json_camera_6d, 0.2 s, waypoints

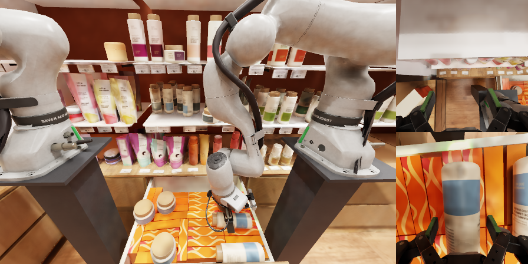R 139 389 613, 23 87 44, -3 46 -89, 87. L -699 -354 432, -1 55 84, 100 -2 3, 91. Camera 851, 1 -89 -46
{"right": {"position": [0.139, 0.389, 0.613], "rotation": [0.974, -0.186, -0.131, -0.032, 0.459, -0.888], "gripper": 0.087}, "left": {"position": [-0.699, -0.354, 0.432], "rotation": [-0.037, -0.835, 0.548, 0.999, -0.025, 0.030], "gripper": 0.091}}

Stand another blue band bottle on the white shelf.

{"right": {"position": [0.139, 0.389, 0.613], "rotation": [0.973, -0.188, -0.133, -0.032, 0.462, -0.886], "gripper": 0.082}, "left": {"position": [-0.699, -0.354, 0.432], "rotation": [-0.037, -0.835, 0.548, 0.999, -0.025, 0.030], "gripper": 0.091}}
